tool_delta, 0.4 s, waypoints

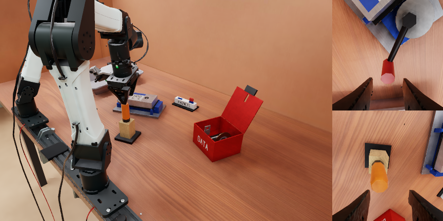R -130 361 726, 3 99 16, 29 -16 94, 49. L -195 429 1010, 0 100 0, -84 0 -55, 35. Camera 521, 0 50 87, 100 0 0

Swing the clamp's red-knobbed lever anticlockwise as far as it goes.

R503495500499501497499 L500500500500500500499
